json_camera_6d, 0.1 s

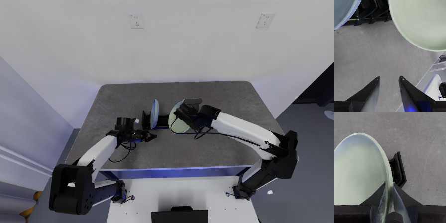R 135 10 694, 16 -19 97, 99 -1 -16, 6. L -76 138 746, 79 11 60, 61 -15 -78, 25. Camera 799, -2 -64 -77
{"right": {"position": [0.135, 0.010, 0.694], "rotation": [-0.036, -0.982, -0.185, 0.987, -0.006, -0.162], "gripper": 0.006}, "left": {"position": [-0.076, 0.138, 0.746], "rotation": [-0.004, -0.982, 0.190, 0.608, -0.153, -0.779], "gripper": 0.025}}

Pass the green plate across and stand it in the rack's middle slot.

{"right": {"position": [0.114, -0.034, 0.717], "rotation": [-0.198, -0.937, -0.289, 0.897, -0.053, -0.440], "gripper": 0.000}, "left": {"position": [-0.090, 0.113, 0.762], "rotation": [0.080, -0.990, -0.115, 0.674, 0.139, -0.726], "gripper": 0.026}}
